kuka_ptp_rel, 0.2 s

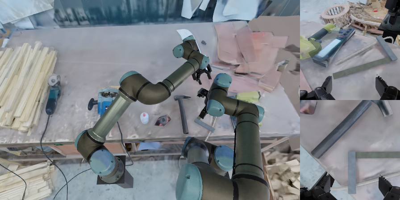R joints 67 -123 137 -104 -90 111, 278 -280 164, 0 0 -100, 72 -69 0, 87. L joints 44 -27 29 -79 -138 -68, 529 -331 149, -64 -39 -66, -50 87 -3, 80. Camera -188 49 1080, 53 1 -85, -3 -100 -3

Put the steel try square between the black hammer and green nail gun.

R: PTP_REL {A1 -0.02, A2 -0.09, A3 -0.39, A4 0.49, A5 0.00, A6 -0.02}
R: GRIP(87.6)
L: GRIP(80.3)
